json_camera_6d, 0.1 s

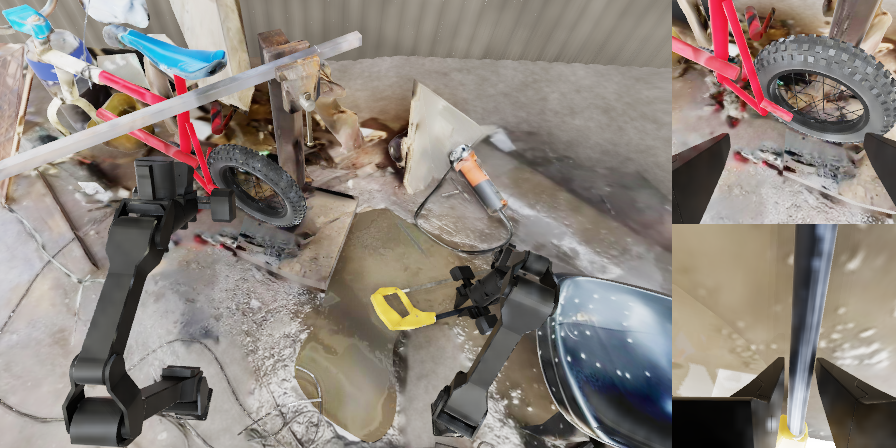R 338 238 1064, -35 60 72, 28 80 -53, 16. L -284 -61 800, 3 -33 94, 100 5 -1, 86. Camera 1003, 2 -54 -84
{"right": {"position": [0.338, 0.238, 1.064], "rotation": [0.893, -0.015, 0.449, 0.279, 0.802, -0.528], "gripper": 0.016}, "left": {"position": [-0.284, -0.061, 0.800], "rotation": [0.038, -0.943, -0.330, 0.999, 0.046, -0.015], "gripper": 0.086}}

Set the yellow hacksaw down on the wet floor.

{"right": {"position": [0.336, 0.245, 1.072], "rotation": [0.894, -0.013, 0.447, 0.279, 0.799, -0.533], "gripper": 0.000}, "left": {"position": [-0.284, -0.061, 0.800], "rotation": [0.038, -0.943, -0.330, 0.999, 0.046, -0.015], "gripper": 0.086}}
